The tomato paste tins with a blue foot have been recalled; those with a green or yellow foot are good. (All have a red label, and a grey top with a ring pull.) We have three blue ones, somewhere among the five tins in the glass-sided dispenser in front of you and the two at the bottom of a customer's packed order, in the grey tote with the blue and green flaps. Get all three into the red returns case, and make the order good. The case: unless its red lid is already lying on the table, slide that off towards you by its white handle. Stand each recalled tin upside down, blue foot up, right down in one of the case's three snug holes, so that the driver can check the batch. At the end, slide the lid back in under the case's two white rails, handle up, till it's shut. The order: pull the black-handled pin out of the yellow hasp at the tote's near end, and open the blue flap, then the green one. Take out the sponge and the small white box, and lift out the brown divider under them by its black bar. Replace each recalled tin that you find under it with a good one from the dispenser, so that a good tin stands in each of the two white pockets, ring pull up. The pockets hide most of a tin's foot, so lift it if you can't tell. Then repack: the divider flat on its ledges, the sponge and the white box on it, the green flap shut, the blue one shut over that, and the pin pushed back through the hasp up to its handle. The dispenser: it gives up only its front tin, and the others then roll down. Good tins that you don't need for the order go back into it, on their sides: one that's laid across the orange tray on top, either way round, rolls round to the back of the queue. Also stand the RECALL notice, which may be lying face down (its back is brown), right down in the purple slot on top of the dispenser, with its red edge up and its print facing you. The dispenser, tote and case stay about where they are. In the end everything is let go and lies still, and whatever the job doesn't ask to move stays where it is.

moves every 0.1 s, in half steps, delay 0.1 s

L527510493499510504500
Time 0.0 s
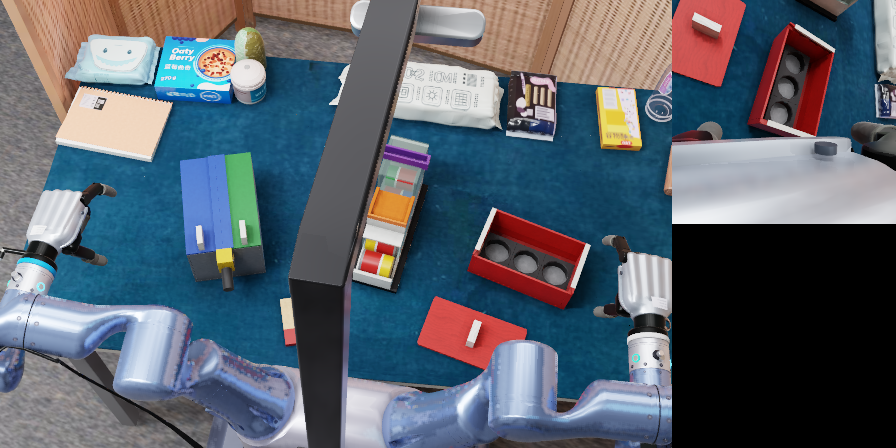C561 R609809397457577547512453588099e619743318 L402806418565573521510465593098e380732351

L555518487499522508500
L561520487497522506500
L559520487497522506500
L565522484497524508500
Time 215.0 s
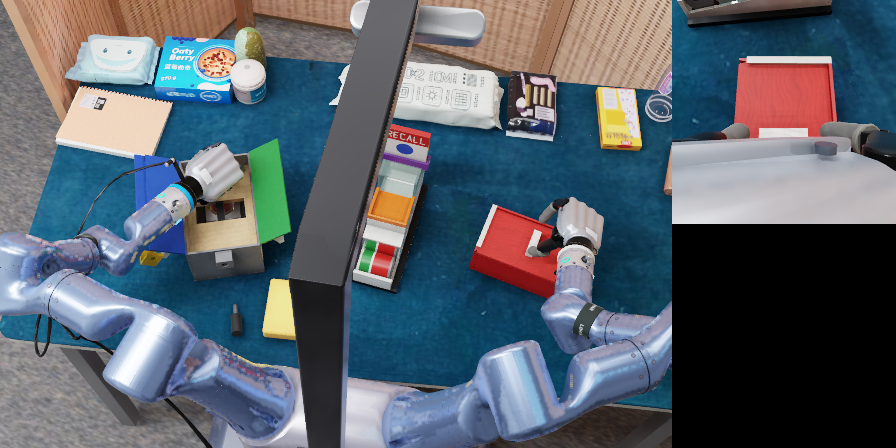C561 R591833430442577527541499591055e617753346 L438839460483596521579500562070e388757376

L500446500
L504440498
L504462498
L506488497
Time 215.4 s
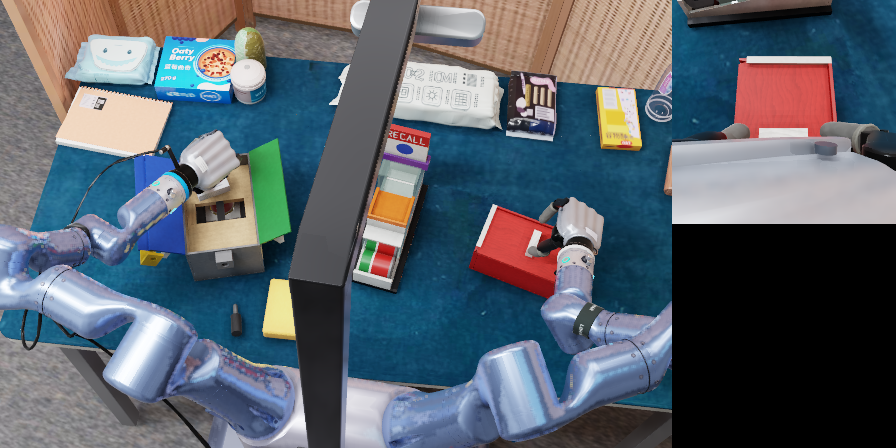C561 R591833430442577527541499591055e617753346 L438829461483596522578500562070e386750375

L501502496
hold
hold
L513494472500508500510
L525488444500516500510
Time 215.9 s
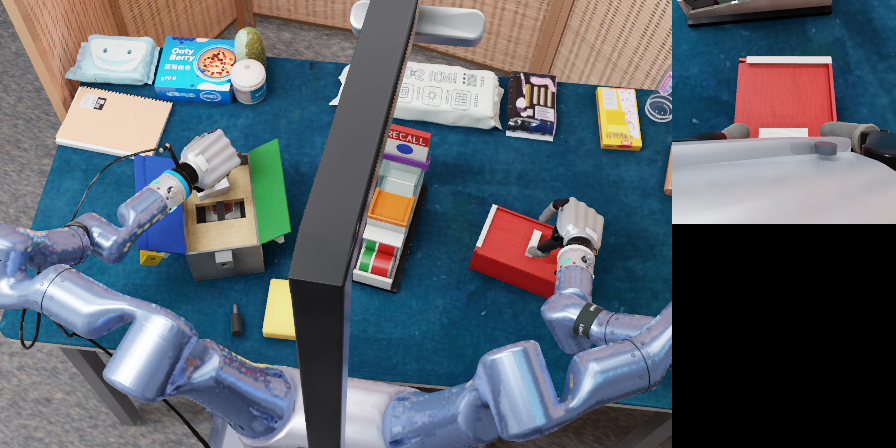C561 R591833430442577527541499591055e617753346 L438828459483596522579500561072e386748374

L530488436500520500507
L530488436502520500500
L528486434502520500500
L528486434500518500500
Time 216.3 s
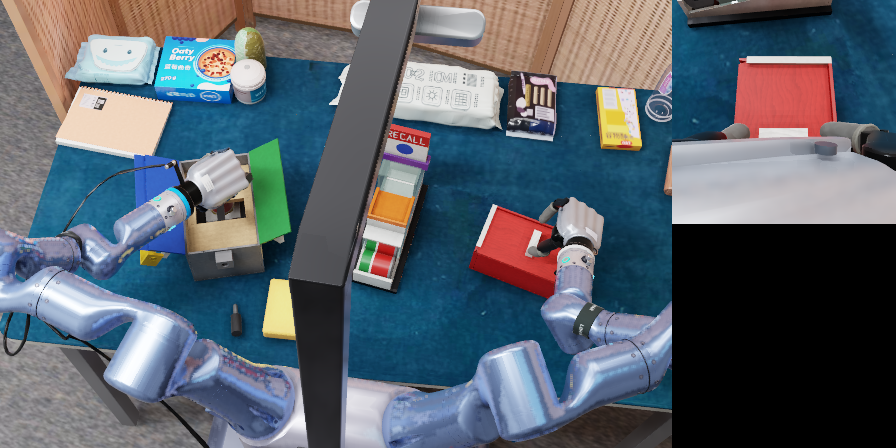C561 R591833430442577527541499591055e617753346 L444825447486596526587500549078e384744371

L528486436500518500500
L532486434502520500500
L530488436502518500500
L531494438500520498500
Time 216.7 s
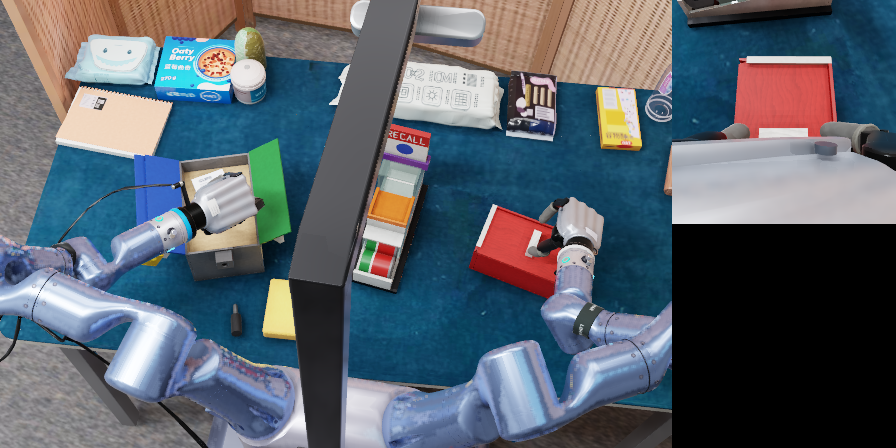C561 R591833430442577527541499591055e617753346 L450823435489595529593500537078e383739368

L534498435500524498500
L526500450500518500500
L530510452500520500500
L538520449500528500500
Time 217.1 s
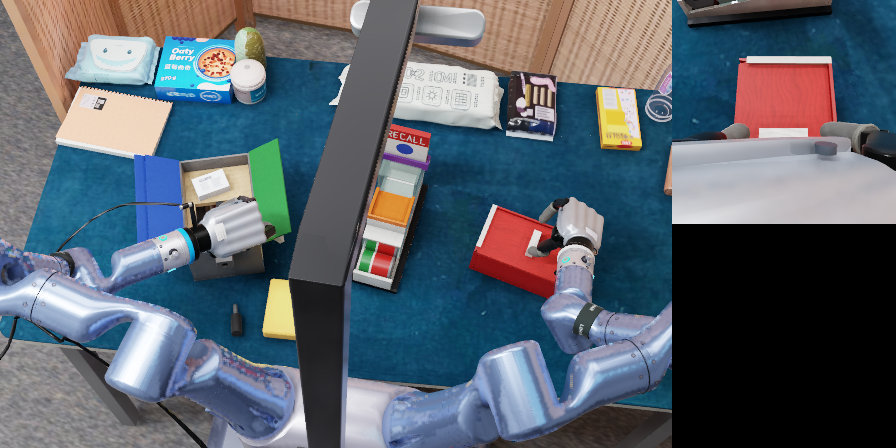C561 R591833430442577527541499591055e617753346 L456822423493595530597499523078e383738367

L526518465498520500500
L523528475500518502500
L535542470500526500500
L525534475498520500500
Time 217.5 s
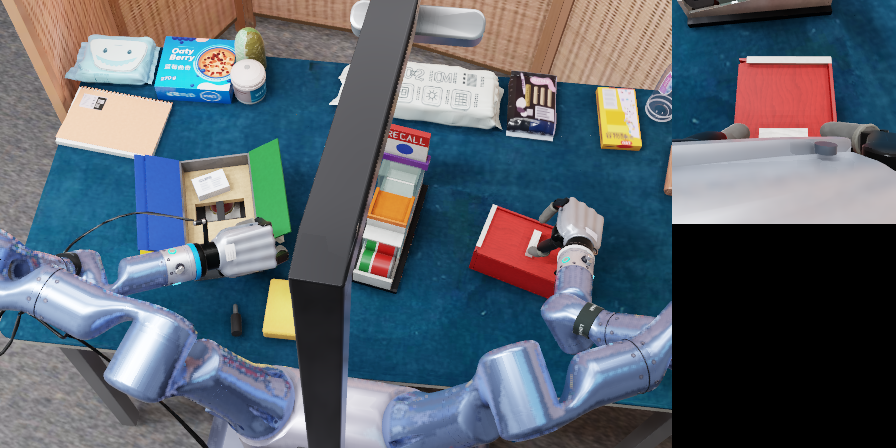C561 R591833430442577527541499591055e617753346 L463827415499595531600499507078e385741371

L521540487498518502500
L527552489498522500500
L527554489498522502500
L510532497500512502500
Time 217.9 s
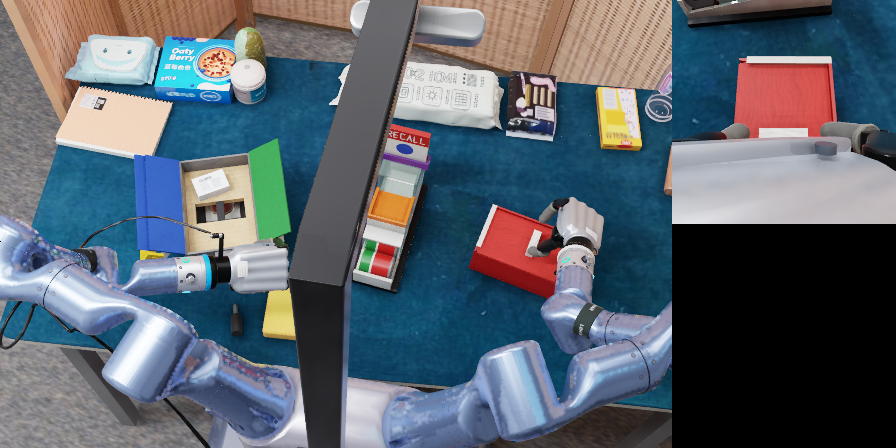C561 R591833430442577527541499591055e617753346 L469836412503596529600499492078e388748378

L510524499500510500500
L512528497498512500500
L514530496500512502500
L510524499500508502500
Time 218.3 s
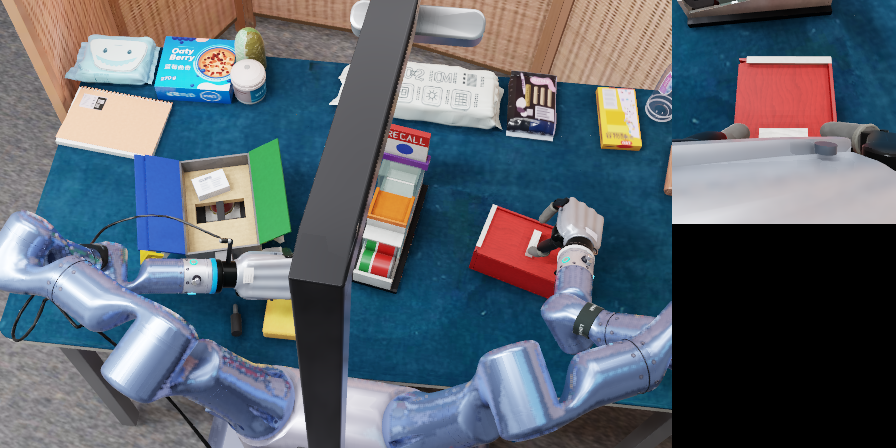C561 R591833430442577527541499591055e617753346 L471842411505596528599500484078e391753382

L508518497498506500500
L506516497500506500500
L504514498500506500500
L506514499500506500500
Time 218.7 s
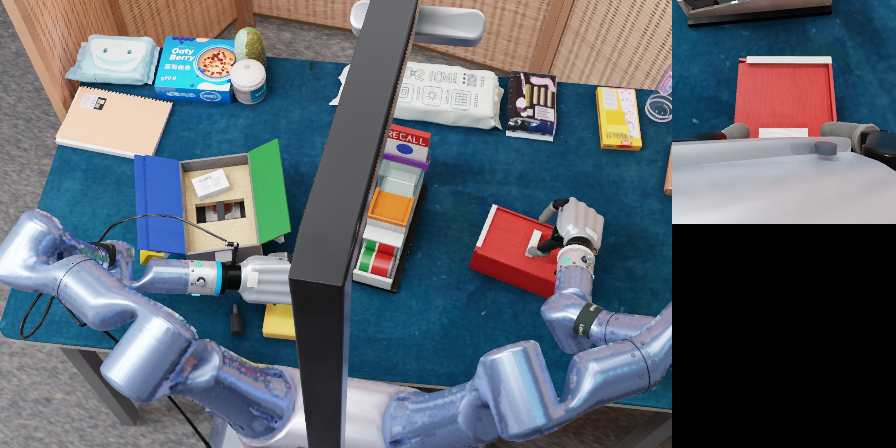C561 R591833430442577527541499591055e617753346 L473845410506596527598500479078e394756385

L506514499500506500500
L506512497
L502508500
hold
